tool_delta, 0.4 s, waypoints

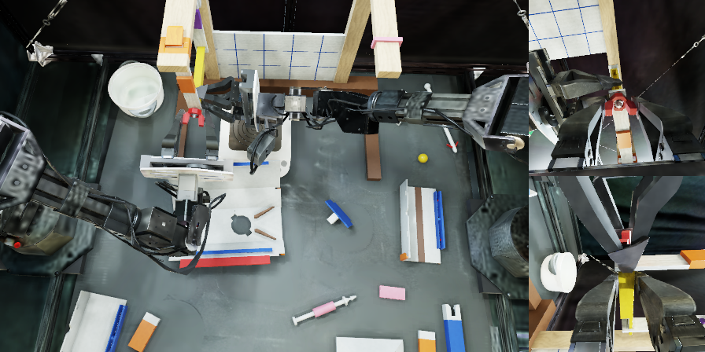R -118 626 387, -100 2 5, -2 -100 -3, 17. L -121 626 350, 2 -4 100, -100 -9 1, 32. Camera 836, 0 93 36, 100 0 0

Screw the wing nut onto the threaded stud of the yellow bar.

R502500501500501500487 L500502499501500556490
